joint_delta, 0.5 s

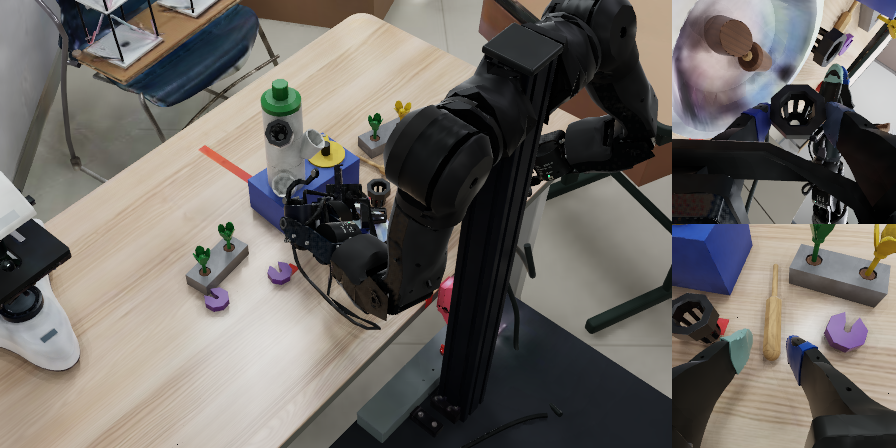R joints -18 25 -20 77 26 -9 18, 258 -176 45, 86 10 -51, 11 -99 -1, 28. L joints -10 -8 15 72 -73 25 65, 235 -13 72, 7 -79 -61, 50 -50 70, 40. Camera -372 735 1126, 45 -50 -74, -74 -67 0

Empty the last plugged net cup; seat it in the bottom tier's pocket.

R491605485590495584427511 L576480491626539439408460
